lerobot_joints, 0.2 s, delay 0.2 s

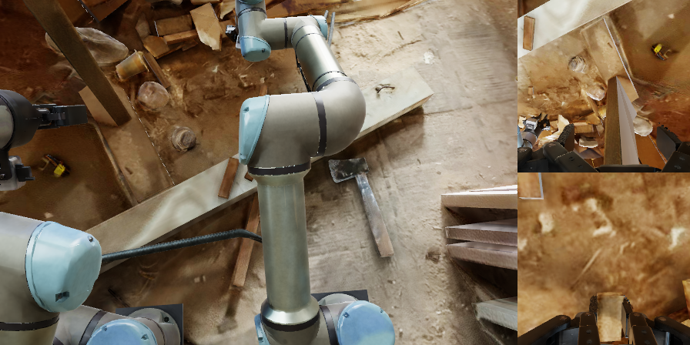R joints 93 -30 57 -131 -90 17, 865 -56 42, 22 2 -98, 23 97 8, 26. L joints 73 -126 111 -104 -82 -15, 381 293 512, 50 0 -87, -1 100 0, 87. Camera 75 -1 1067, 32 -6 -95, -7 -100 4
{"right_j1.pos": 92.6, "right_j2.pos": -29.6, "right_j3.pos": 57.0, "right_j4.pos": -130.5, "right_j5.pos": -89.7, "right_j6.pos": 17.1, "right_grip.pos": 30, "left_j1.pos": 73.1, "left_j2.pos": -126.0, "left_j3.pos": 111.1, "left_j4.pos": -104.3, "left_j5.pos": -81.9, "left_j6.pos": -14.6, "left_grip.pos": 100}

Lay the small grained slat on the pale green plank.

{"right_j1.pos": 89.5, "right_j2.pos": -45.1, "right_j3.pos": 78.9, "right_j4.pos": -132.3, "right_j5.pos": -89.4, "right_j6.pos": 12.7, "right_grip.pos": 0, "left_j1.pos": 73.1, "left_j2.pos": -126.0, "left_j3.pos": 111.1, "left_j4.pos": -104.3, "left_j5.pos": -81.9, "left_j6.pos": -14.6, "left_grip.pos": 100}
